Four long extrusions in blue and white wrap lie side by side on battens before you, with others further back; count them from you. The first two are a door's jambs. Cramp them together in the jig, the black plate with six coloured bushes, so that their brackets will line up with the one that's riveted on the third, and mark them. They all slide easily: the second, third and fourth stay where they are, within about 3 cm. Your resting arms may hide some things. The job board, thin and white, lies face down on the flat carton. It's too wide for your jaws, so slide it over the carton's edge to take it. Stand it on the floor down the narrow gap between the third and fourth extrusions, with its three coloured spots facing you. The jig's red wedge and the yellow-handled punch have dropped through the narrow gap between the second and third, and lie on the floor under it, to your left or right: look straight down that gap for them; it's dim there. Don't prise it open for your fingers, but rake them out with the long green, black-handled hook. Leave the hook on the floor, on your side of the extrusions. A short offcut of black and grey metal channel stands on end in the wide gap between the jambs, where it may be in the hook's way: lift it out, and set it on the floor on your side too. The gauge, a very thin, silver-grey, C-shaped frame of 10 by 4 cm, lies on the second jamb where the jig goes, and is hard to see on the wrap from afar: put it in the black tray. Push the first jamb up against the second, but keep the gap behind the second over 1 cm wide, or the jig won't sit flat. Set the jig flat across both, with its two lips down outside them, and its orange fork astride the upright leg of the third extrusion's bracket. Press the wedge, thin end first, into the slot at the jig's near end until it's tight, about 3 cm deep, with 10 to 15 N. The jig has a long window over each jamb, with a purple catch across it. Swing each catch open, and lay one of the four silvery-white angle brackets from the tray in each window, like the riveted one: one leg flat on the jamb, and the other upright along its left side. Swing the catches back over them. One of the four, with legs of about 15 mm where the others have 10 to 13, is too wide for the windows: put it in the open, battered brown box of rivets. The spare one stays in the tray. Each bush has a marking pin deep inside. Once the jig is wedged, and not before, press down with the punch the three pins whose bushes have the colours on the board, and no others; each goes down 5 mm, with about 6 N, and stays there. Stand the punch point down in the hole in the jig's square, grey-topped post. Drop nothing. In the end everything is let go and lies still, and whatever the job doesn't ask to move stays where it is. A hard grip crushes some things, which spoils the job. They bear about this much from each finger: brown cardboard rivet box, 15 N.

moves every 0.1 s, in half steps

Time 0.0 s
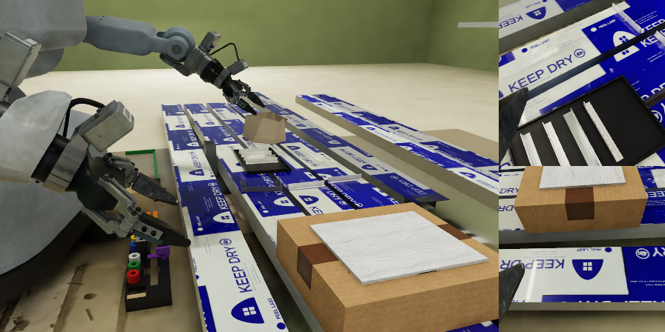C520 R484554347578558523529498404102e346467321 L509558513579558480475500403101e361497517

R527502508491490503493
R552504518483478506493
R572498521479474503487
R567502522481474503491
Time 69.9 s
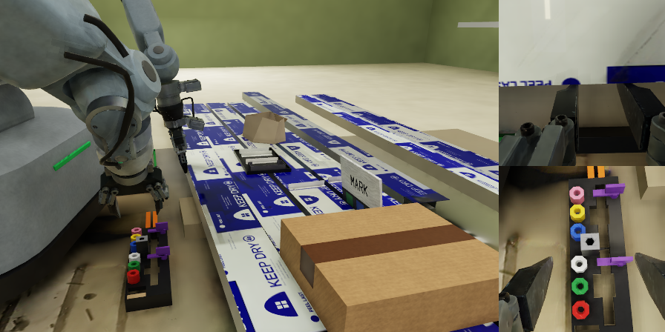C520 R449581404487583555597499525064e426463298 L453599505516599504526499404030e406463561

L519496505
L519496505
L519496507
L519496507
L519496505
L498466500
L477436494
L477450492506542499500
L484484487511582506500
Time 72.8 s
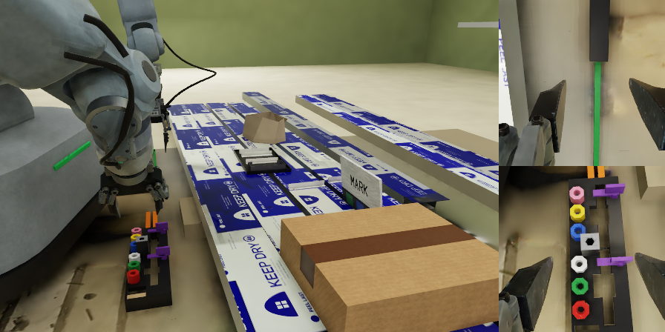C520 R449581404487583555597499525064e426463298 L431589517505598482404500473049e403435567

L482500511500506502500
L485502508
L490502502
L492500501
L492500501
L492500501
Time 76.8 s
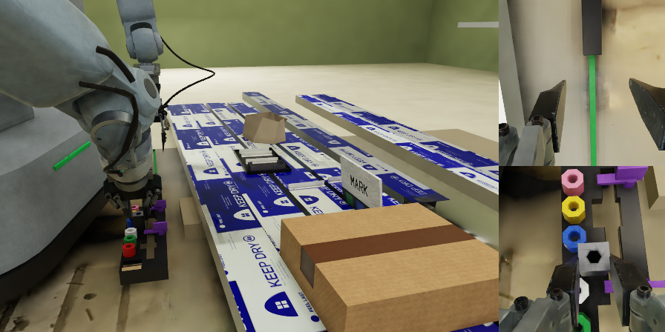C520 R447587412487583554597500524022e428471302 L429589518504598482403499475049e403434567

R517392521502512498490
R534412531500526498490e476484484
R543450537500534498490e478510499
R543476539502536498490
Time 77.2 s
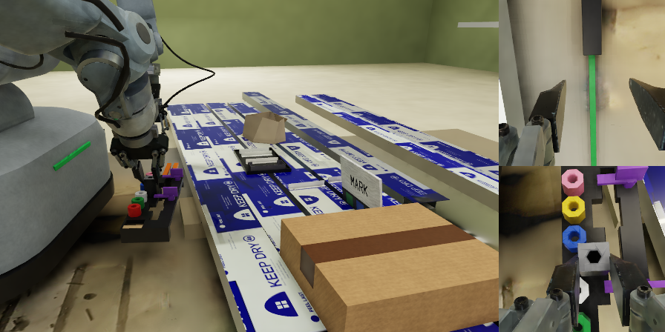C520 R454570417498583555600500504022e424468299 L429589518504598482403499475049e403434567

R543494537500536498490
R543494537500538498490
R543494537500538500490
R543496537500538500490
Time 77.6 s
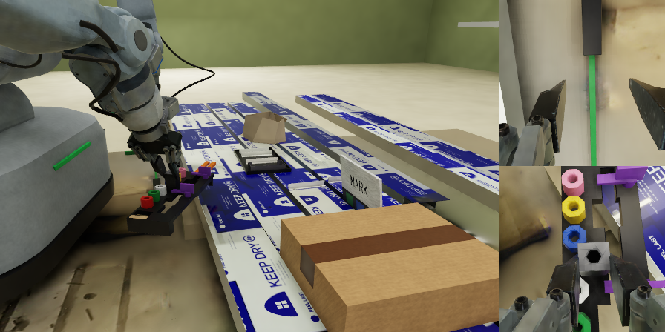C520 R464570424514584553597499476022e422475303 L429589518504598482403499475049e403434567

R547496539502538498490
R545496537502538498490
R545498535500538500490e533532533
R548498534498538500490e549528538
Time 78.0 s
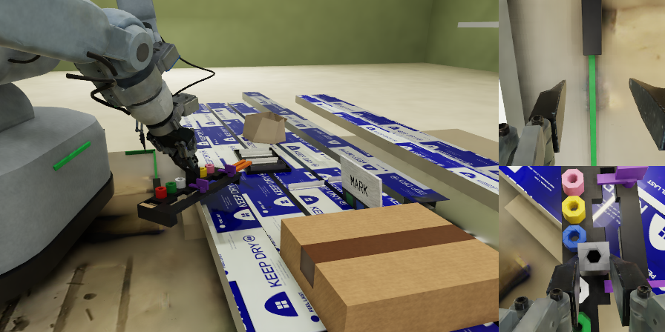C520 R473570430528584547586500449022e423485310 L429589518504598482403499475049e403434567

R549498534499534496490
R545498535500536498490
R544500533500538500490e509552560
R549498534498538498490e512550567
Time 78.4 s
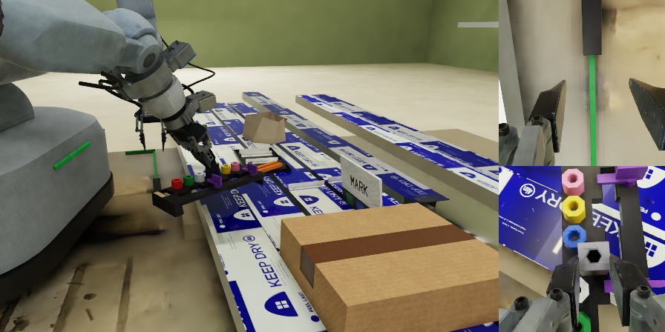C520 R483570436540584537569498428022e426495322 L429589518504598482403499475049e403434567

R549498534498538498490
R547500535500538500490
R544500529500536500490e515538571
R539500524500530498490e530520557
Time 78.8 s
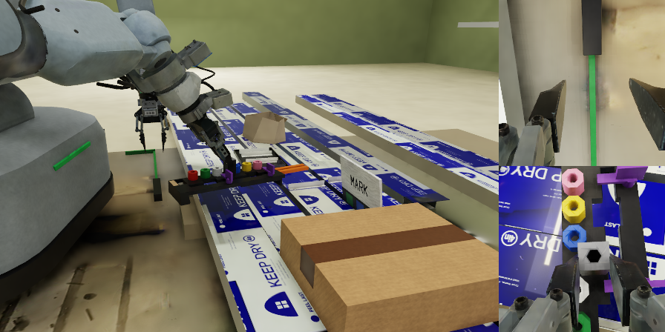C520 R491570442548584525548498412022e427504336 L429589518504598482403499475049e403434567

R536498518499522496490
R519500511500512498490
R515500508500512500490e533496519
R519500507498514500490e541494520
